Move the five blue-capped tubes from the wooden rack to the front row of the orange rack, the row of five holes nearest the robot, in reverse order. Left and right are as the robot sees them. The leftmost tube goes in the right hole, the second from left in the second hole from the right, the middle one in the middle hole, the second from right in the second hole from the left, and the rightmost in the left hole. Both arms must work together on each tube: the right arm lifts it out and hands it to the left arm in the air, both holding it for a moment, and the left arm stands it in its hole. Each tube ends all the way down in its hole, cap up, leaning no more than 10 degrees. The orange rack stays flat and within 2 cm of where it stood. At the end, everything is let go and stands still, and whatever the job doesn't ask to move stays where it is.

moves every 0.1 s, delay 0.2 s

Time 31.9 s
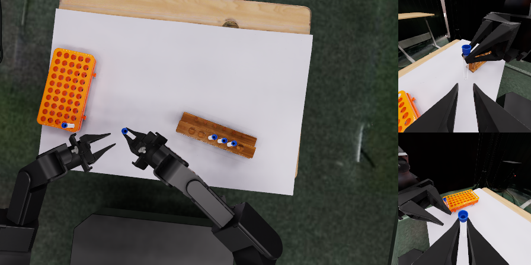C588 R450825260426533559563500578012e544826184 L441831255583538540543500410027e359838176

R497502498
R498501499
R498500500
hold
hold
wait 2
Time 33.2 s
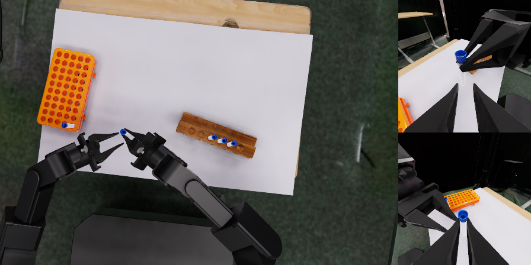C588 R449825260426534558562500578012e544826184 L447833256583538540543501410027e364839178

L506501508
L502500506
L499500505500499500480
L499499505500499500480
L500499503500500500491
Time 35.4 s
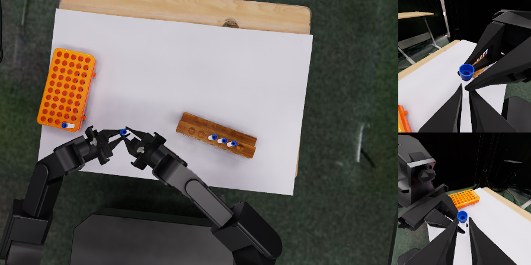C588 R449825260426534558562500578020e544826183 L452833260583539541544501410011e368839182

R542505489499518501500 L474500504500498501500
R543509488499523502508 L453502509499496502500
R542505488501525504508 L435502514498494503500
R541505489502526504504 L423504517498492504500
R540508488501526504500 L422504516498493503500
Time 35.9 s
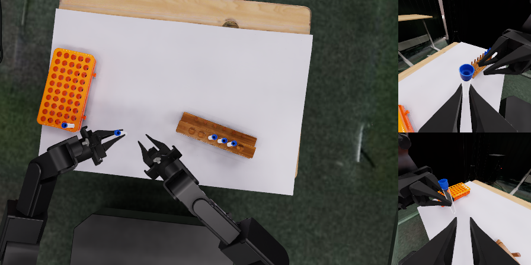C588 R463831255441536573579504562026e549832172 L445830260585536539542500409011e364837182

R539508489501525504500 L422503516497493503500
R540506490501525504500 L423503516497492504500
R538507490501525505500 L433503514498493504500
R539508490502526505500 L441502511498494502500
R540511490501526505500 L455509509498495502500
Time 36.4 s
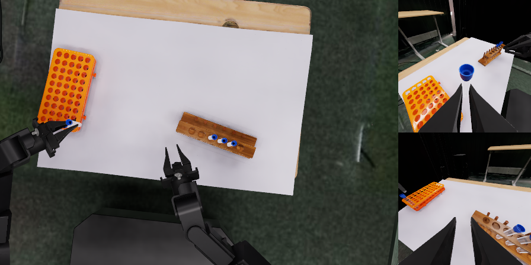C588 R482839249478535591598506521028e545842156 L415829266581539544549498413011e347828178

R541514490501526504500 L464515507499496502500
R543514493502526503500 L478527504499497502500
R542519494500525503500 L485536502499497502500
R535519506499518501500 L492537499498497501500
R528516517499510500500 L498540496496498500500
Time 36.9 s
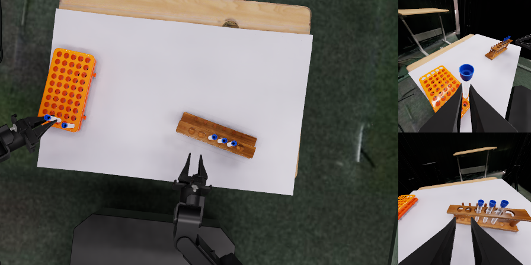C588 R498844244515531594597513480028e536850145 L401835270579540547552500414011e343825176

R524512520499506500500 L499534494497499500500
R523505521500505500500 L495527496
R517501514500504500500 L493517496
R514500507500504500500 L493511497
R512498503501504500500 L493507497
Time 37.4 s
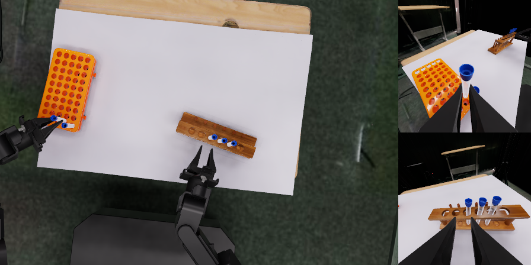C588 R505850249524532591594514470028e532851146 L402847270578540548553499415011e346828176

R512498502501504500500 L494507497
R513499502500504500500 L494506497
R513500502500504500500 L493506497
R509500502 L495506497
R505499501 L496504498
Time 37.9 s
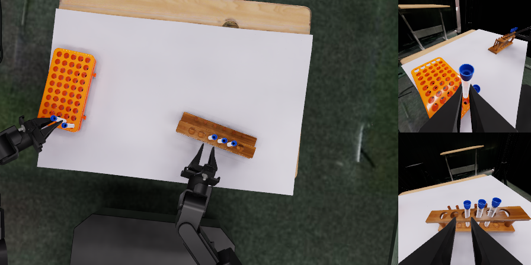C588 R506850250526533591594514469028e532851147 L401848270578540548553499415011e346829175

R503499501 L497502499
R502499501 L497500500
L498501500
hold
hold
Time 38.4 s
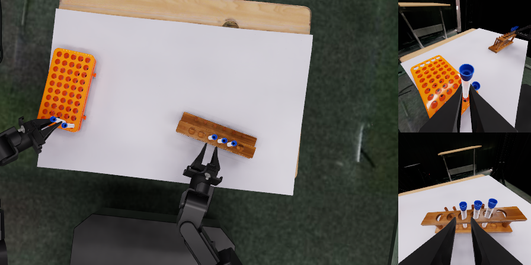C588 R508851251527533591593514467028e532851147 L401849269578540548553498415011e346829174

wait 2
R500501502 L500503500
R500502504499499499500 L500506499499500501500
R501502506 L501507499
R501502507 L501508499
R502503506499500498500 L502509499
R502504505 L503509499498500500500
R501504506499499499500 L504508499
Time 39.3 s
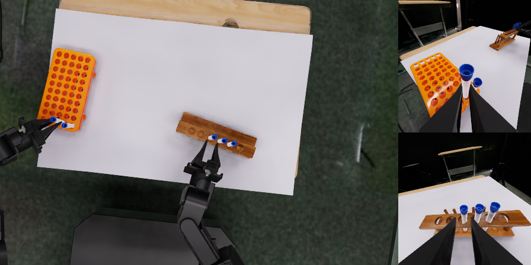C588 R508851253528532590594512467028e532851148 L400852269577542548554499416011e346829174

R501503506499499499500 L505509499
R502503505498500499500 L505508499
R502503505 L505508499
R501503506499499498500 L505509499
R501504505 L505509499
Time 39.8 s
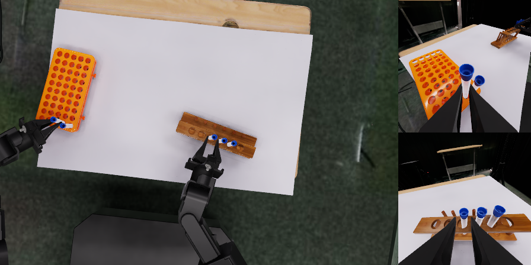C588 R509852256528534590594510467028e532850151 L399855269576543548554498416011e347830174

R501503503 L506509499
R500502500 L506509499
L506507499
L506507500
L506509500
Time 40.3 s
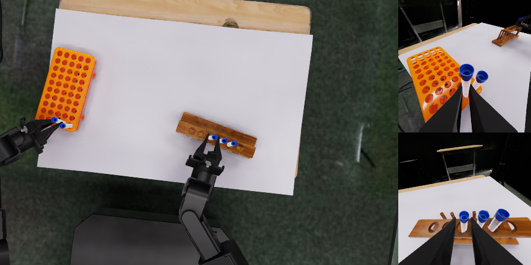C588 R510853258528534590594509467028e532849152 L399858269576543549555498416011e347830174

L506507500499502499500
L507503499
L506501501
L506499501
L506499501
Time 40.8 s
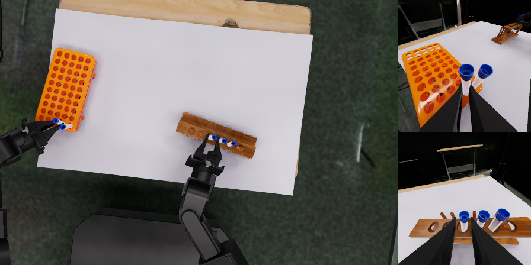C588 R510853258528534590594509467028e532849152 L399861269577543548554497416011e348830175

L506499501
L506498502
L505498502
L503498502
L500498501
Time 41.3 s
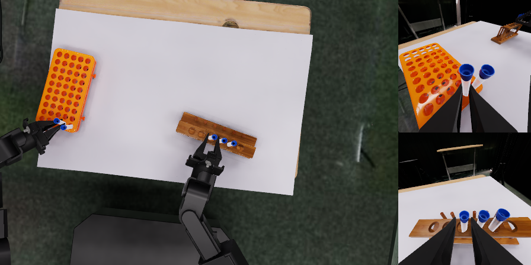C588 R510853258528534590594509467028e532849152 L399862268577543547553497416011e348830175

hold
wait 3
R500500500500500500481 L500499501501500500511
R500500500500500500481 L500499501501500500511
R500500500500500500491 L499500500500500501508
hold
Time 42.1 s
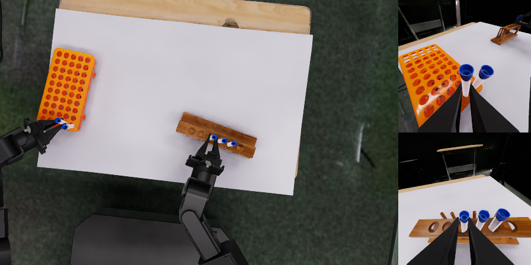C588 R510853258528534590594509467015e532849152 L400861269577542547553497415016e348830175

hold
hold
R501488502500501501500 L490496500
R503477503501502501500 L480492501
R503458503504503502500 L477485498
R502443502505503504500 L474481495
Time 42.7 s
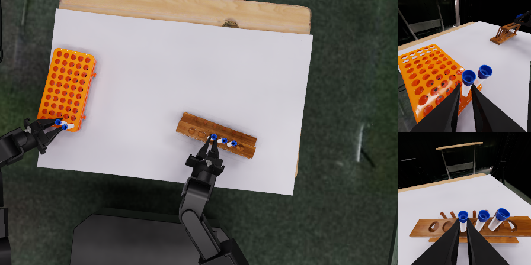C588 R510852258528536589594509466012e532849154 L400861268578542546552497414020e348830175

R500437503506503505500 L483471491501500501500
R499439502506502504500 L491461488502502500500
R492455501505499503500 L497462489502502502508
R486466501504497502500 L502465489502502502508
R474481500502488499500 L521477486502503501505
